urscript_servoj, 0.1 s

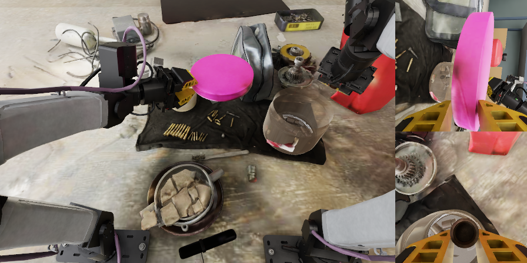R joints -7 82 73 -51 12 29, 345 -310 185, 45 -27 -85, -62 -78 -8, 19. L joints -12 76 39 12 43 -72, 332 41 186, 50 -81 -31, 16 -26 95, 24. Camera -82 3 548, 60 4 -80, 4 -100 -2
servoj([-0.1303, 1.4385, 1.2690, -0.8843, 0.2148, 0.5010]) # right
rq_move(204) # right
servoj([-0.2137, 1.3351, 0.6833, 0.2125, 0.7575, -1.2571]) # left
rq_move(191) # left

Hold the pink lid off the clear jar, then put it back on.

servoj([0.0176, 1.4846, 1.3031, -1.0068, 0.3272, 0.7053]) # right
rq_move(255) # right
servoj([-0.0769, 1.2565, 0.6435, 0.1369, 0.8108, -1.2173]) # left
rq_move(255) # left
